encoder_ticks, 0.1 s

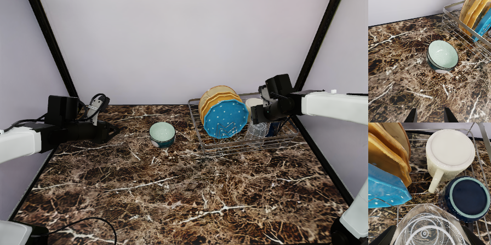R joints 18 99 72 -22 10 7, 453 -297 155, 67 1 -75, 8 -100 6, 72. L joints -12 73 44 -8 22 2, 348 256 185, 64 -53 -55, -52 -83 19, 31. Camera -179 20 667, 76 -1 -65, -1 -100 0
2248,3171,2864,1795,2165,2123,72,1907,2873,2553,1961,2297,2074,31

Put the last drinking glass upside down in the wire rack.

2251,3181,2849,1816,2164,2127,31,1907,2873,2553,1961,2297,2074,32
